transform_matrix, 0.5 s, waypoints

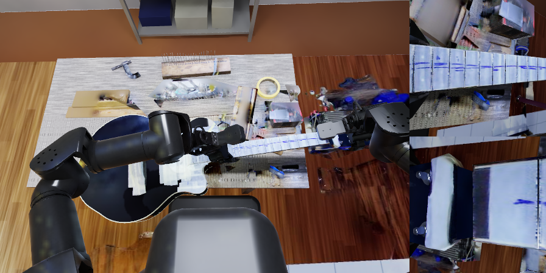R 422 -485 74, 2 -25 -97, 99 13 -1, 72. L 365 -70 98, 7 -62 -78, -99 -13 1, 53. Camera 154 -4 901, 31 4 -95, 1 -100 -4
right matrix: -0.133 0.991 0.023 0.422 0.959 0.134 -0.248 -0.485 -0.249 -0.011 -0.968 0.074; gripper: 0.072
left matrix: 0.103 -0.992 0.074 0.365 -0.775 -0.126 -0.620 -0.070 0.624 0.007 -0.781 0.098; gripper: 0.053

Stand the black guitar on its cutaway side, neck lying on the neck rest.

right matrix: -0.136 0.990 0.029 0.425 0.959 0.138 -0.246 -0.484 -0.248 -0.006 -0.969 0.082; gripper: 0.032
left matrix: 0.104 -0.991 0.086 0.368 -0.773 -0.136 -0.619 -0.068 0.625 -0.002 -0.780 0.100; gripper: 0.011
